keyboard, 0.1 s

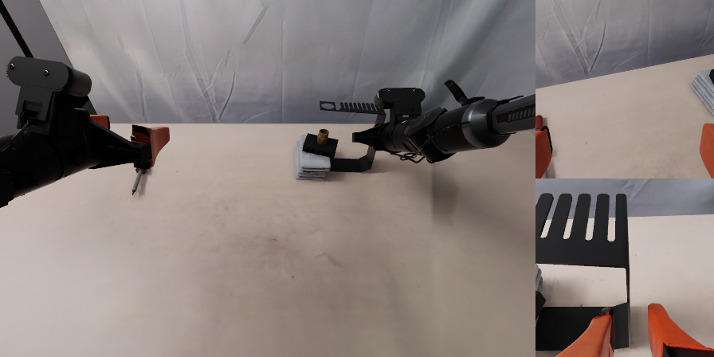R 263 371 507, 7 61 79, 100 -5 -6, 23. L -205 231 336, 27 36 89, 96 0 -29, 99. Camera 493, 0 71 71, 100 0 0

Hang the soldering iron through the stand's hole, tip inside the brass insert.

R> a4 r7 s13 i2 q1 j1 L> a8 f7 w25 k4 q2 j1
